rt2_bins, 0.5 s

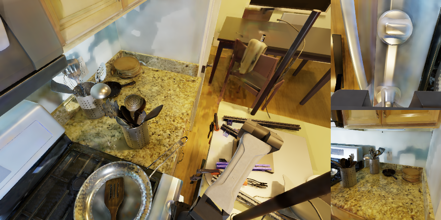R 246 366 35, 42 0 -91, 91 7 42, 17. Camera 242 491 704, 22 -63 -75, -94 -33 0

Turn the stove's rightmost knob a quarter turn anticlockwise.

0 128 128 128 128 128 129 118
